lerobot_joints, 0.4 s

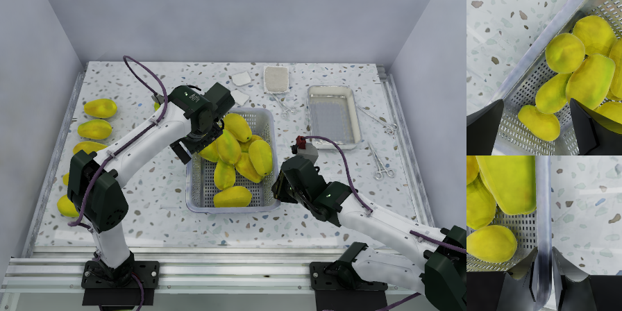R joints 44 63 33 -19 15 44, 221 -119 96, 65 26 -71, 2 -94 -33, 14. L joints -40 104 98 -78 -25 -82, 302 104 177, 37 25 -90, 68 -73 8, 76. Camera -159 7 962, 49 0 -87, 1 -100 0
{"right_j1.pos": 44.0, "right_j2.pos": 62.5, "right_j3.pos": 33.4, "right_j4.pos": -19.0, "right_j5.pos": 15.3, "right_j6.pos": 43.5, "right_grip.pos": 17, "left_j1.pos": -40.4, "left_j2.pos": 103.5, "left_j3.pos": 97.9, "left_j4.pos": -77.6, "left_j5.pos": -25.4, "left_j6.pos": -81.8, "left_grip.pos": 88}

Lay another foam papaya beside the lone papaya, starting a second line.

{"right_j1.pos": 44.0, "right_j2.pos": 62.5, "right_j3.pos": 33.4, "right_j4.pos": -19.0, "right_j5.pos": 15.3, "right_j6.pos": 43.5, "right_grip.pos": 0, "left_j1.pos": -44.9, "left_j2.pos": 114.9, "left_j3.pos": 114.7, "left_j4.pos": -82.6, "left_j5.pos": -23.4, "left_j6.pos": -74.9, "left_grip.pos": 89}
